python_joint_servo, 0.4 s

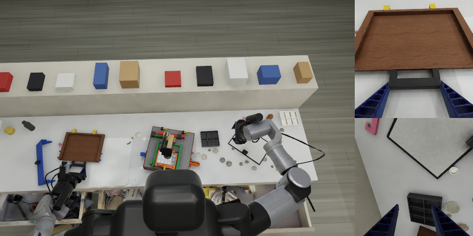R joints -44 -70 43 -82 -79 57 19, 465 -356 112, 32 9 -94, -95 4 -32, 50. L joints 12 58 -18 -72 6 -18 41, 344 498 12, 84 -9 -54, -11 -99 0, 76. Camera -1 -26 1341, 42 -2 -91, -4 -100 1
right.servo_j([-0.772, -1.226, 0.749, -1.439, -1.386, 0.992, 0.340])
right.gripper.move(0.050)
left.servo_j([0.213, 1.021, -0.312, -1.252, 0.107, -0.315, 0.709])
left.gripper.move(0.076)

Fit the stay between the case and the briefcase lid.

right.servo_j([-0.768, -1.259, 0.805, -1.475, -1.229, 0.928, 0.190])
left.gripper.move(0.035)
